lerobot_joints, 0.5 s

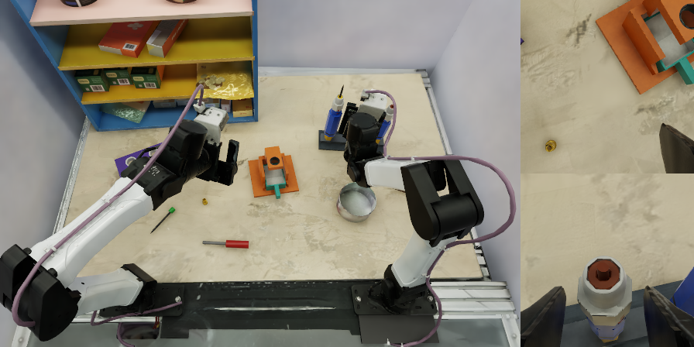R joints 15 101 45 41 31 8, 468 -263 120, 93 -29 -23, -30 -95 -1, 47. L joints -36 67 56 -27 -7 -12, 286 120 196, 70 -36 -62, -38 -92 10, 86. Camera -165 22 949, 49 0 -87, -1 -100 0
{"right_j1.pos": 15.2, "right_j2.pos": 100.8, "right_j3.pos": 45.0, "right_j4.pos": 40.9, "right_j5.pos": 31.4, "right_j6.pos": 8.3, "right_grip.pos": 55, "left_j1.pos": -35.9, "left_j2.pos": 67.2, "left_j3.pos": 55.5, "left_j4.pos": -26.7, "left_j5.pos": -6.6, "left_j6.pos": -11.7, "left_grip.pos": 100}

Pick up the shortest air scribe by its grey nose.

{"right_j1.pos": 15.2, "right_j2.pos": 100.9, "right_j3.pos": 45.0, "right_j4.pos": 41.0, "right_j5.pos": 31.4, "right_j6.pos": 8.2, "right_grip.pos": 0, "left_j1.pos": -35.9, "left_j2.pos": 67.2, "left_j3.pos": 55.5, "left_j4.pos": -26.7, "left_j5.pos": -6.6, "left_j6.pos": -11.7, "left_grip.pos": 100}
